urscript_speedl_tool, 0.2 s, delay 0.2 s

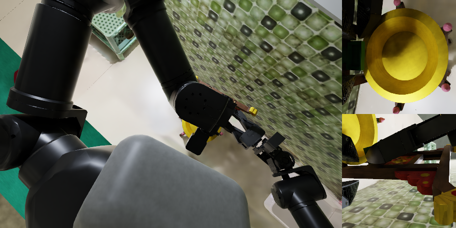R 198 683 119, -61 30 74, 77 0 64, 28. L 147 660 131, 14 96 25, -87 0 50, 54. Camera 851, 0 99 15, 100 0 0

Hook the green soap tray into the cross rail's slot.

speedl(in_tool([0.000, 0.000, 0.000, 0.00, 0.00, 0.00]), a=5) # right
rq_move(175) # right
speedl(in_tool([-0.003, 0.001, 0.000, 0.00, 0.00, 0.00]), a=5) # left
rq_move(104) # left
